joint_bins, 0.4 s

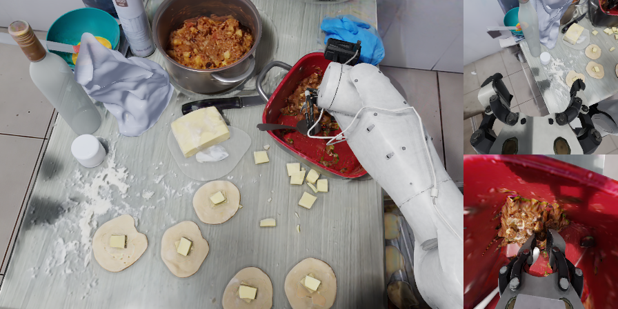R joints 8 -76 -3 -45 4 40 61, 664 -157 37, 44 -3 -90, -13 -99 -3, 20. L joints 113 -29 -162 -118 -8 -18 -80, 355 440 260, 75 -31 -58, -40 -92 -3, 120. Camera 189 8 815, 39 5 -92, 12 -99 0

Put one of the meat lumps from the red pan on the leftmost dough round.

130 129 128 126 128 129 130 32 128 128 128 128 128 128 128 255
